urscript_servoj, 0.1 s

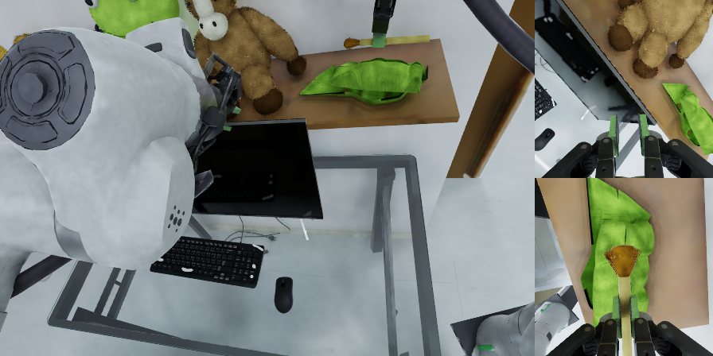R joints 25 -4 -14 -86 4 87 -48, 526 -263 531, 6 11 -99, 87 -49 -1, 12. L joints 5 -48 -37 -124 -16 126 -64, 373 56 584, 68 -14 -72, 40 -75 52, 26. Camera -27 -18 910, 61 8 -79, -18 -95 -24
servoj([0.4335, -0.0658, -0.2468, -1.5090, 0.0749, 1.5151, -0.8448]) # right
rq_move(219) # right
servoj([0.0897, -0.8411, -0.6396, -2.1685, -0.2814, 2.1913, -1.1125]) # left
rq_move(180) # left

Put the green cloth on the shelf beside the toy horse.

servoj([0.4343, -0.0712, -0.2458, -1.5203, 0.0686, 1.5200, -0.8463]) # right
rq_move(255) # right
servoj([0.0923, -0.8316, -0.6424, -2.1630, -0.2809, 2.1944, -1.1127]) # left
rq_move(179) # left
